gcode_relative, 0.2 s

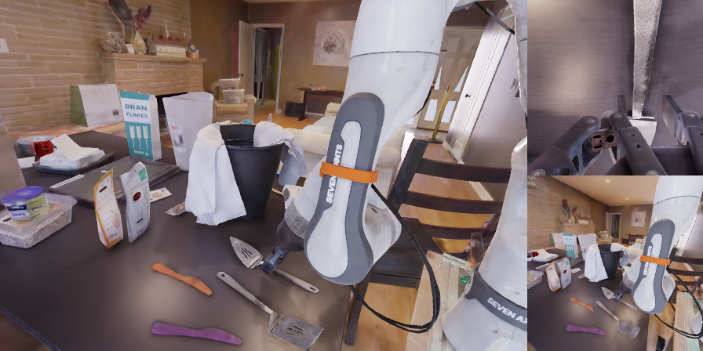R 419 97 26, 41 -1 -91, -10 99 -5, 38. Camera 159 507 480, 54 -74 -41, -79 -60 5

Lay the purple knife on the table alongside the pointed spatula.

G91 G1 X-4.0 Y12.3 Z30.0 A2.7 B1.6 C2.1 S37.5
